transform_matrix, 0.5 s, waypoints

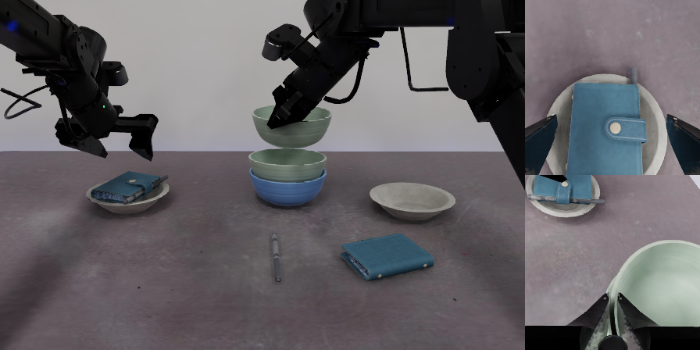R 533 -11 158, 41 56 -72, 90 -40 19, 6. L 561 239 96, 59 -24 -77, -32 -95 5, 87. Camera -319 -10 353, 95 2 -32, 2 -100 0
right matrix: 0.177 0.896 0.407 0.533 0.722 -0.399 0.565 -0.011 0.669 0.193 -0.718 0.158; gripper: 0.006
left matrix: 0.745 -0.319 0.586 0.561 -0.218 -0.947 -0.238 0.239 0.630 0.050 -0.775 0.096; gripper: 0.087

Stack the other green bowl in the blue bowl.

right matrix: 0.173 0.899 0.402 0.533 0.723 -0.393 0.568 -0.006 0.669 0.193 -0.718 0.157; gripper: 0.000
left matrix: 0.746 -0.319 0.585 0.561 -0.218 -0.947 -0.238 0.239 0.630 0.050 -0.775 0.096; gripper: 0.084
